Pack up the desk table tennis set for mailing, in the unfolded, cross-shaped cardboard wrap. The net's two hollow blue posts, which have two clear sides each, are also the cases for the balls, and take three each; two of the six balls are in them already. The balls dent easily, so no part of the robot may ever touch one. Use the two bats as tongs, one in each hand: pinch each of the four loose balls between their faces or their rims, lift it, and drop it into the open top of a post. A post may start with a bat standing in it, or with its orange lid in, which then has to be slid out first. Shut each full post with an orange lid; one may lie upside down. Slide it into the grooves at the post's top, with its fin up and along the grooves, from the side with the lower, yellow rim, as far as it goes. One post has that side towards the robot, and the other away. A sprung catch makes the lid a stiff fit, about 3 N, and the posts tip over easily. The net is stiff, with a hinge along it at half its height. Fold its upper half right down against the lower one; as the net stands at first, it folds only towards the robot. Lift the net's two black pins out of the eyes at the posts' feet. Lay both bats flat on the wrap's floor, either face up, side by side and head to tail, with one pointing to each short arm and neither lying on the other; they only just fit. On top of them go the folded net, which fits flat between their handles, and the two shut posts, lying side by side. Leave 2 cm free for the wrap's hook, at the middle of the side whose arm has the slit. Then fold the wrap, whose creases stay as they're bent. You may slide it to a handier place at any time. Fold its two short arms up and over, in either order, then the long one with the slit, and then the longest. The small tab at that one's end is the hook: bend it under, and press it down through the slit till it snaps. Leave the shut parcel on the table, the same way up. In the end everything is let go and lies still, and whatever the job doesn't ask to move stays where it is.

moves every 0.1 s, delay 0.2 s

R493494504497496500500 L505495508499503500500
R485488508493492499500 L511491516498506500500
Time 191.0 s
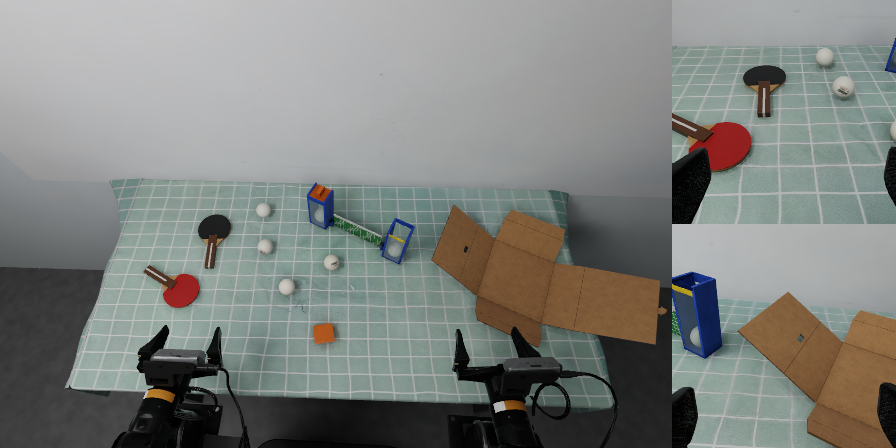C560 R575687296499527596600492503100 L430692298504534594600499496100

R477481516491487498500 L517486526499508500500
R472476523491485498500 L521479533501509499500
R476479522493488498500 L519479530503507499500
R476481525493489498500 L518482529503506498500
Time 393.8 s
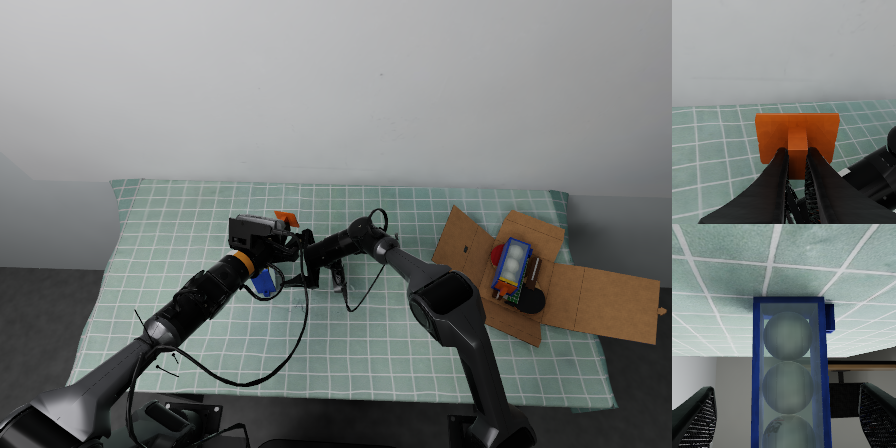C560 R469710338415551489513501401078 L476667343541541582591470470010

L497499497484487485491
L497499496485487485491
L497499496485487485491
L498500495485487486491
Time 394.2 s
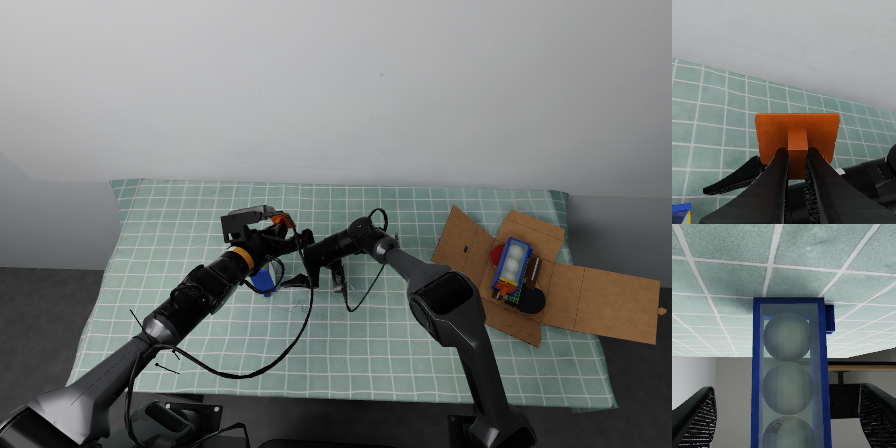C560 R469711338415551489513501401078 L475668343535550579588453491010

L498500495484487486491
L498500495484486486491
L499501495484486486491
L499503495484486486491
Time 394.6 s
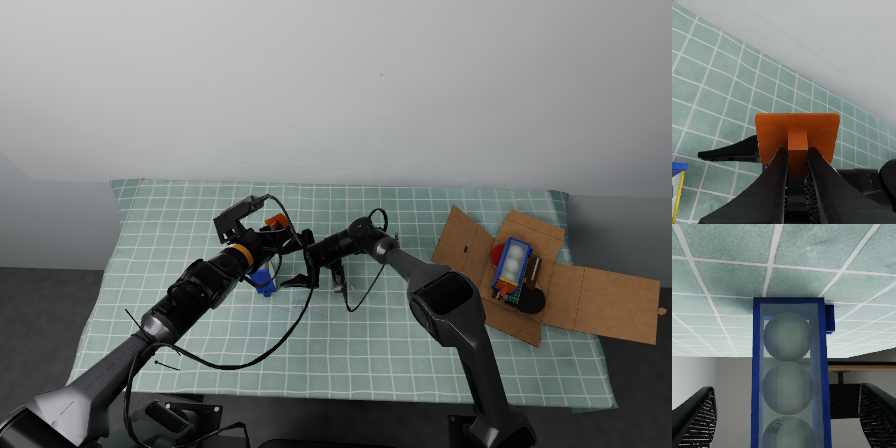C560 R469711338415551489513501401078 L473668342531559575579441514010

L499504494484486486491
L499505494483486487491
L499504494483486487491
L499504494483486487491
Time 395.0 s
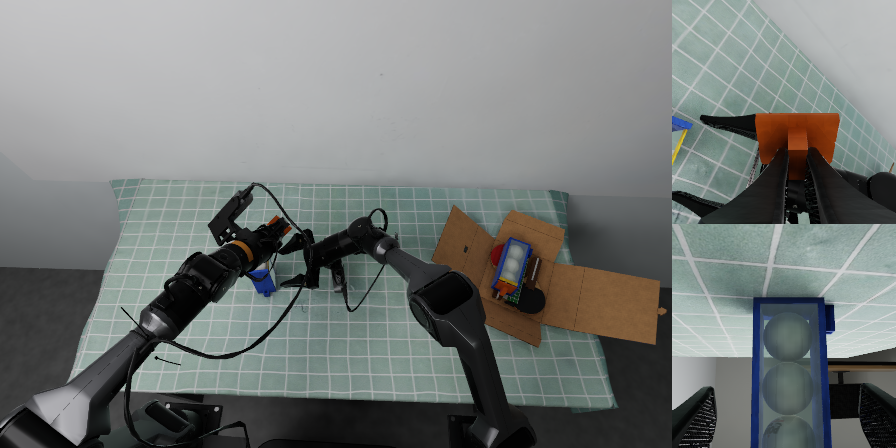C560 R469711338415551489513501401078 L473669340528567568566435537010

L498504494484486487491
L498505495484485487491
L498505495484485488491
L498504494483485488491
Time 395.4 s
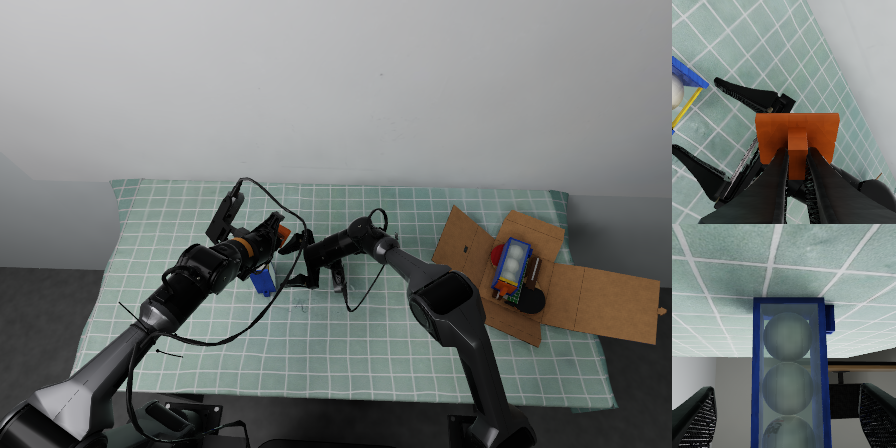C560 R469711338415551489513501401078 L473670338528575560549435558010

L498504494483485488491
L499504493483485488491
L499504493483485488491
L500503493483485488491
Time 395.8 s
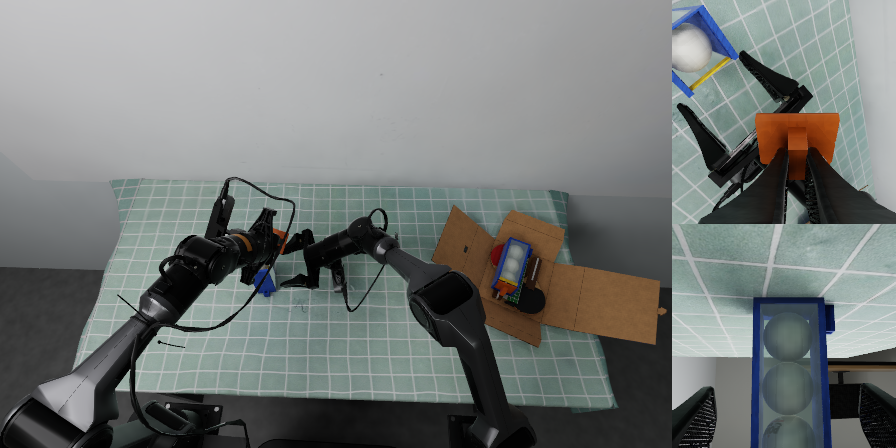C560 R469711338415551489513501401078 L472671336528582551529442576010

L500503493483484488491
L501502493483484488491
L501502493483485488491
L501502492483485489491
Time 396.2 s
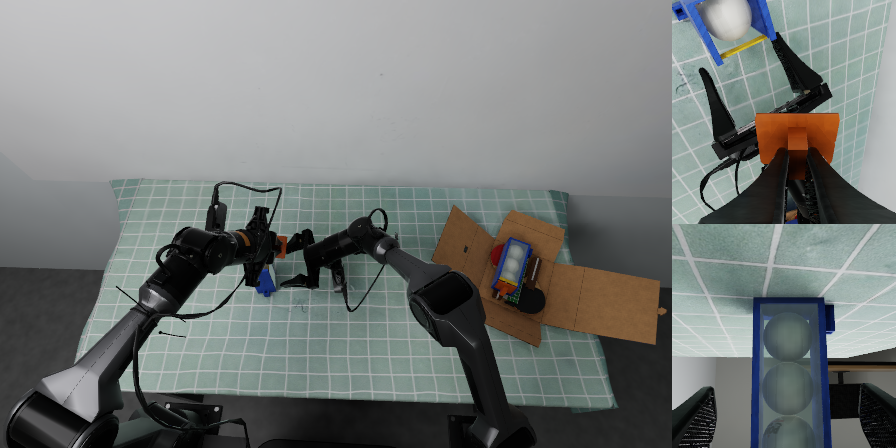C560 R469711338415551489513501401078 L472672334531586540508455589010

L501501492483485489491
L502500493484487490491
L502500494486489491491
L501500496491493495491
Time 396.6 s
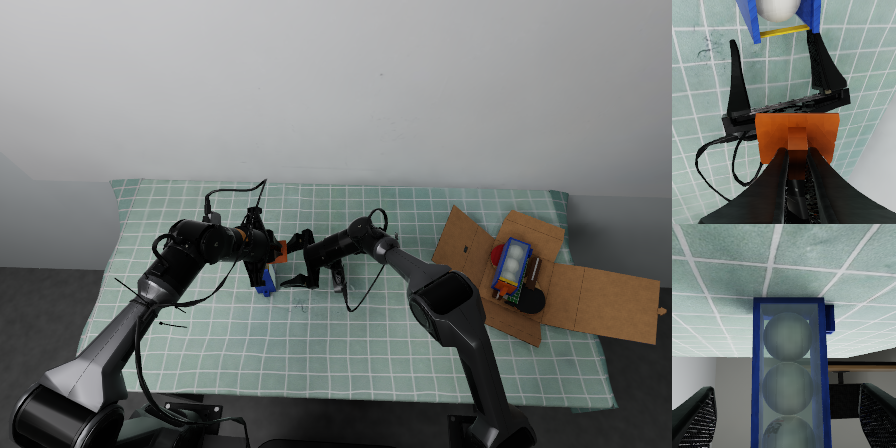C560 R469711338415551489513501401078 L472673332535589530488472595010

L501500497495497498491
hold
hold
hold
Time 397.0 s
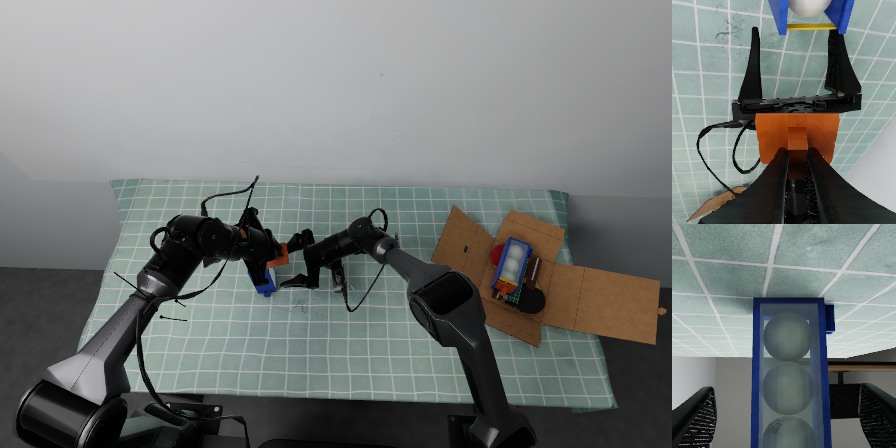C560 R469711338415551489513501401078 L473673331537589525479482596010

hold
R491505497
R484509495499500501500
R484509494
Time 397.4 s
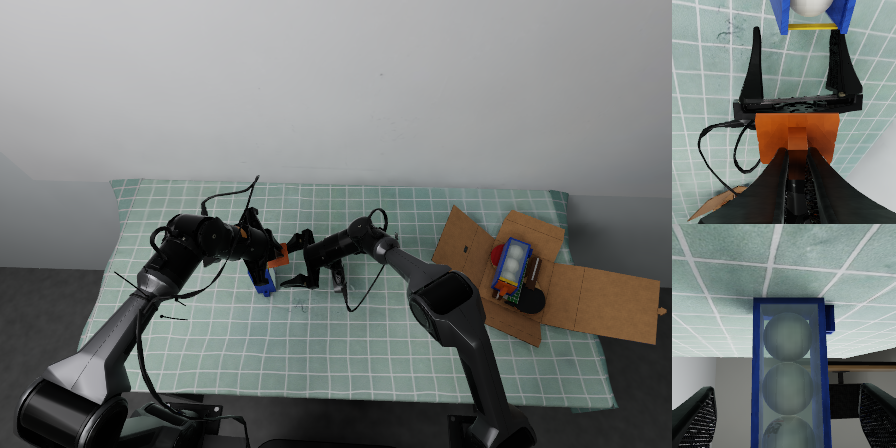C560 R469711338415551489513501401078 L473673331537590525479482596010

R484507496
R486505498
R487504500
R490503500
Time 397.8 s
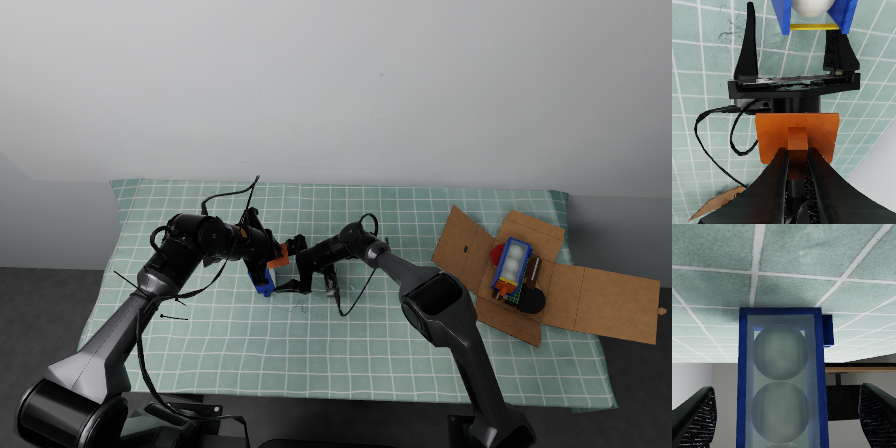C560 R464714336415551488514501401078 L473673331537590524479483596010

R491502500
R492502500
R492502500
R491502499
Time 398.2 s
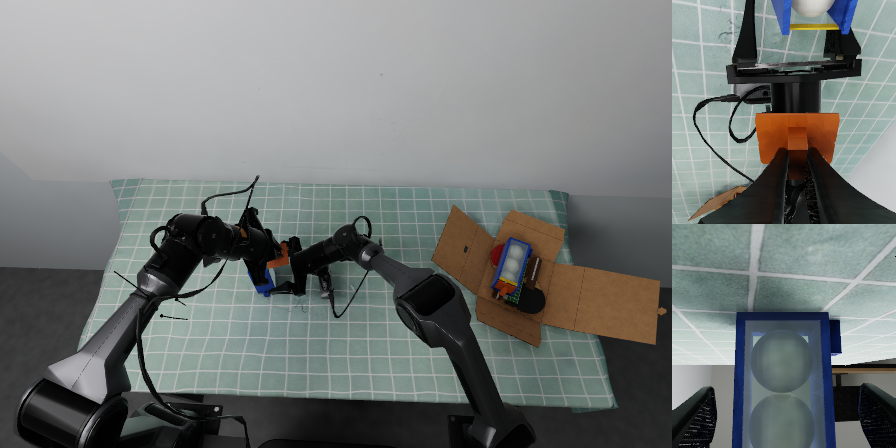C560 R461716336415551488514501401078 L473673331537590524479483596010

R491502500
R494501500
R497499501
R498498501
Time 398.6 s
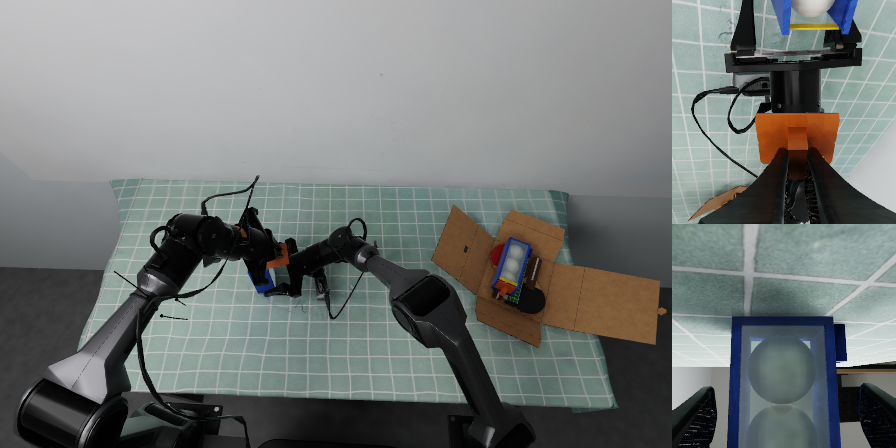C560 R459717335415551488514501401078 L473673331537590524479483596010

R499498501
R499498501499501501460
R499498501499501501460
R499499501499501501460
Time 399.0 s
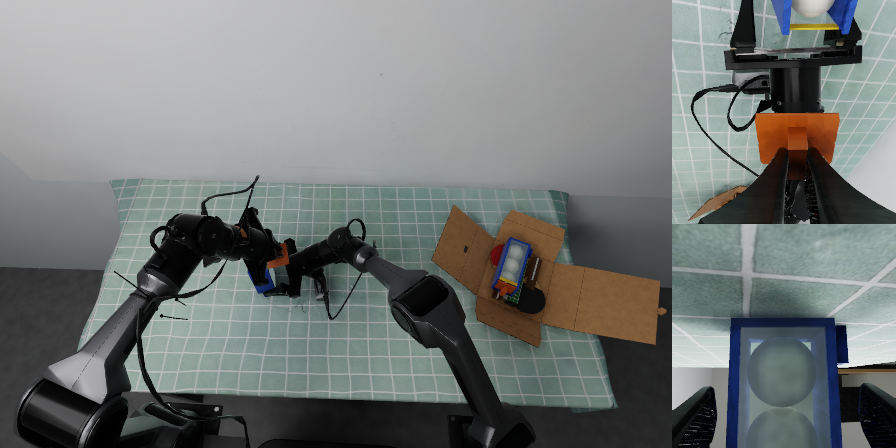C560 R458718335415551488514501401072 L473673331537590524479483596010

R500499501499500500460
R500499501500500500460
R500499500500500500460
hold
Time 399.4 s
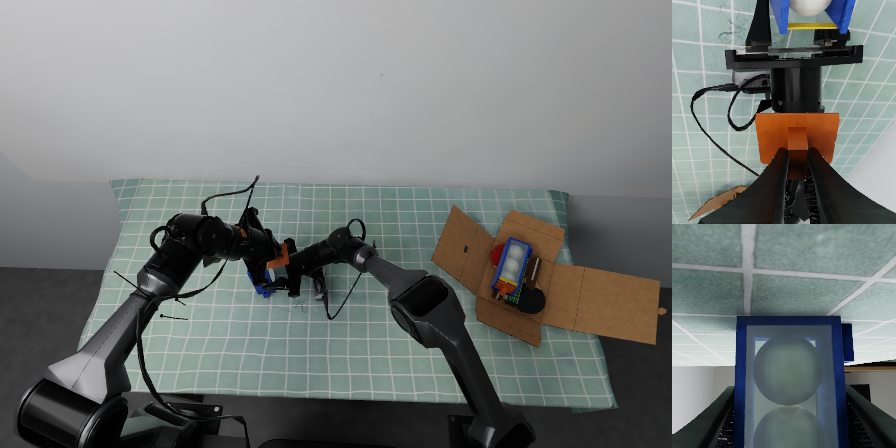C560 R458717335415551489513500401052 L473673331537590524479483596010

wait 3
R500491499 L488504495
R499484498501499500490 L479507491
R499481498 L478508489
R493479495506498499490 L484510492
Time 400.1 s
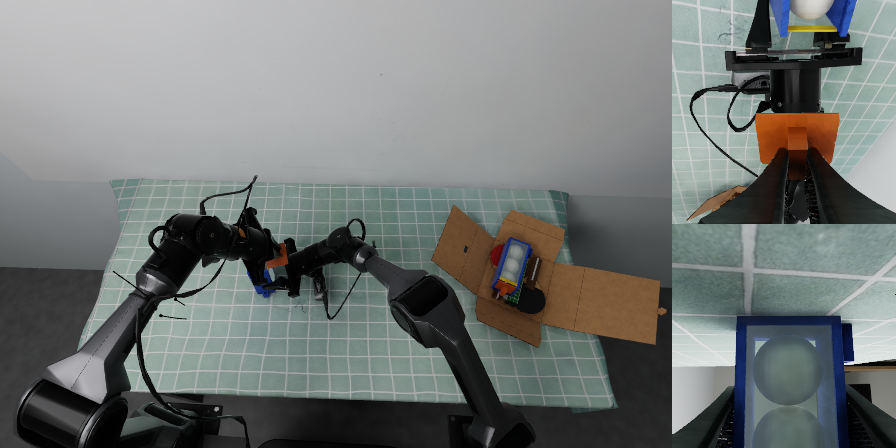C560 R458717335415551489513500401052 L471673331537590524478483596010

R488479493510496499490 L490512496501500501491
R485480492512496499490 L494513498
R486482495510497500490 L495510499
R489484497509498500490 L496509500
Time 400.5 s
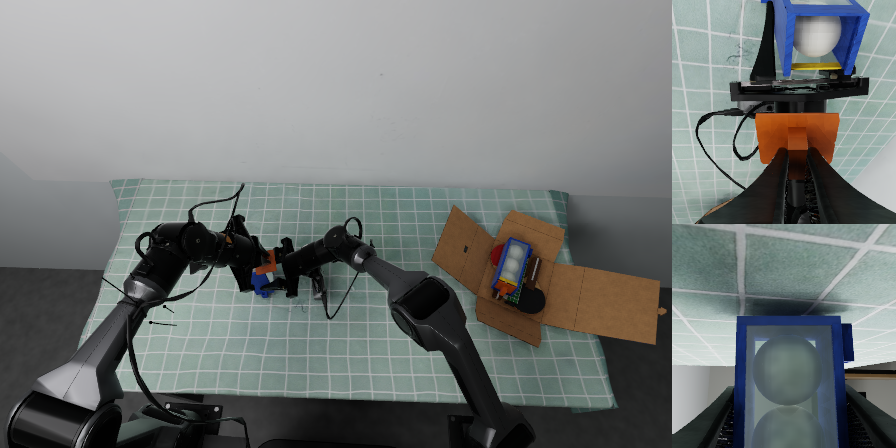C560 R457715334417554489516504401052 L466677329537590523478484596010

R491485499508498500490 L496508500
R491485500508498500490 L497509501
R491485499508498500490 L497509501
R491484499507499500490 L497510501
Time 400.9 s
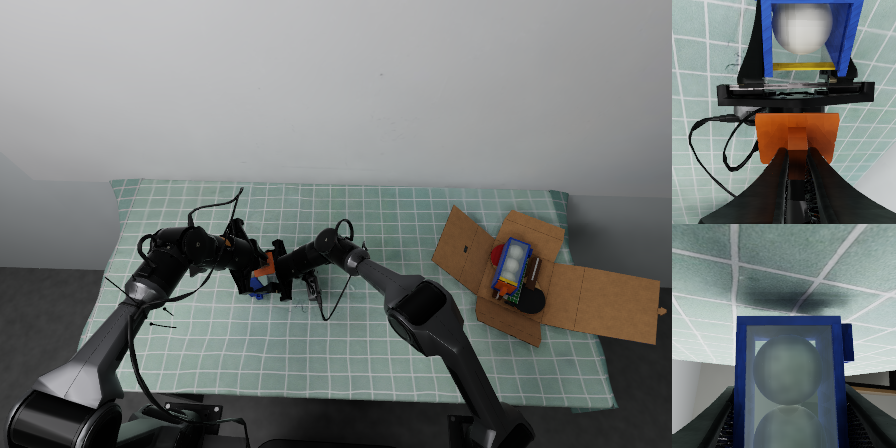C560 R453714332418557490520511403052 L465679329536590524478484596010

R493485500506499501490 L497509500
R494486501504500502490 L498507500
R496486503503500502490 L499505499
R497487503503501502490 L499504499
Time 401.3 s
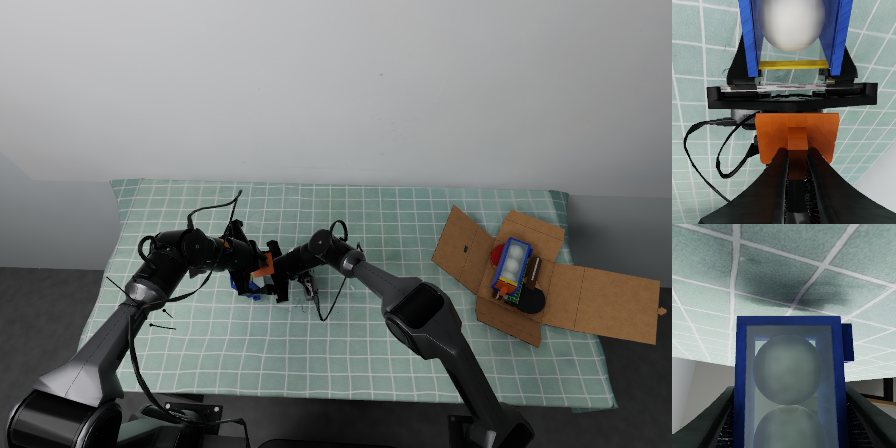C560 R452713331419558491522515404052 L464681330537590525478483596010

R497487503503501502490 L499504499
R498488503503500502490 L499504499
R498490502 L500503499
R499494501
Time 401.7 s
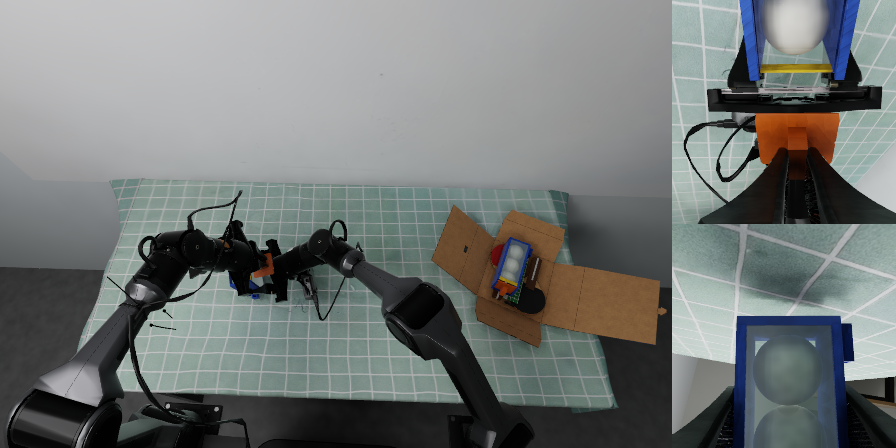C560 R451712331419558492522517404052 L464682329537590525478483596010

R499496501
R499498500
hold
hold
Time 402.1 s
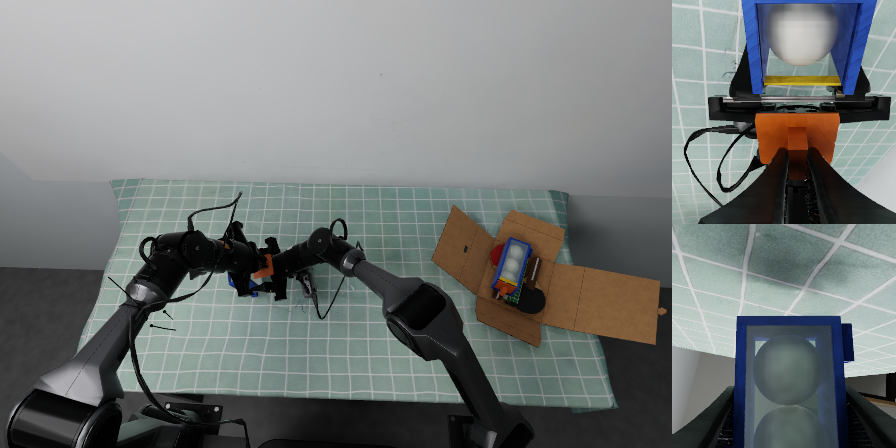C560 R451710331418557492521518404052 L464682329536590525478483596010

hold
L498502501
L496504502500501500491
L495506503499502500491
L494506503
L496504502
